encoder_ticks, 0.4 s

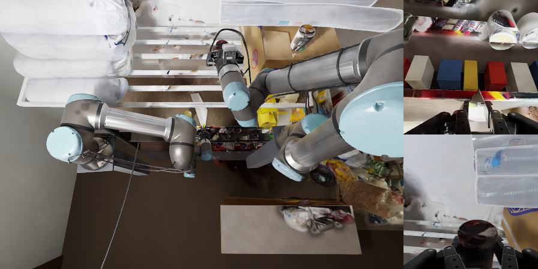R joints 139 -85 142 -204 -133 -155, 342 -135 806, 91 2 -41, 2 -100 0, 53. L joints -9 21 66 -164 -35 -106, 278 -64 20, 83 1 -56, -1 100 0, 27. Camera -190 -20 1434, 28 -2 -96, -7 -100 0
3634,1081,3665,-268,538,280,53,1950,2286,2801,187,1648,839,27

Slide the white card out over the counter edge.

3634,1081,3665,-268,538,280,12,1946,2284,2802,195,1647,832,62
